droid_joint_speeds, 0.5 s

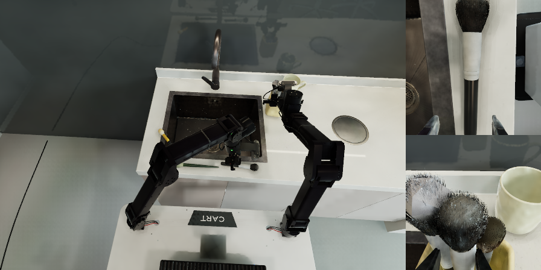R joints 0 108 75 11 1 -1, 565 -292 119, 91 1 -41, 1 -100 1, 31. L joints -54 125 118 -74 8 40, 252 -82 71, -3 -21 -98, -100 9 1, 44. Camera -143 34 912, 51 2 -86, 4 -100 0

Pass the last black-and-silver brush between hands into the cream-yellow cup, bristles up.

[0.04, -0.62, -0.38, -0.20, 0.01, 0.03, 0.64, -0.05, 0.07, -0.33, 0.39, -0.01, -0.03, 0.50]
